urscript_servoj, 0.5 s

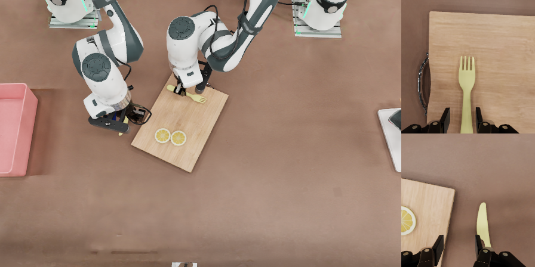R joints 40 24 -9 -118 9 143 38, 505 -215 75, -1 3 -100, -23 -97 -2, 48. L joints -50 38 -6 -100 3 138 -128, 368 -28 54, -1 0 -100, 93 -36 -1, 40. Camera 896 21 1057, -33 1 -94, -2 100 2
servoj([0.6995, 0.4250, -0.1642, -2.0605, 0.1491, 2.4881, 0.6577]) # right
rq_move(117) # right
servoj([-0.8808, 0.6573, -0.0998, -1.7393, 0.0600, 2.4117, -2.2334]) # left
rq_move(141) # left

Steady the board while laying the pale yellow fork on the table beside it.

servoj([0.7222, 0.7725, -0.2024, -1.5816, 0.1987, 2.3393, 0.9737]) # right
rq_move(74) # right
servoj([-0.8892, 0.7434, -0.0951, -1.6448, 0.0548, 2.4166, -2.2480]) # left
rq_move(139) # left
